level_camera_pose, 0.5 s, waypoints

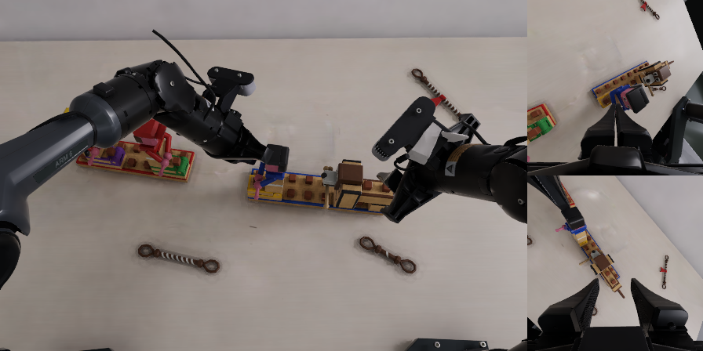R 193 491 281, -22 82 53, 66 -27 70, 52. L -20 552 331, 49 86 11, 74 -35 -57, 0. Camera 698, 0 88 47, 100 0 0
R548623320478582553566473570052 L495638333549586511574465443000

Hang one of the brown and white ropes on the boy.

R548623320478582553566473570053 L503638332549587511575464444000
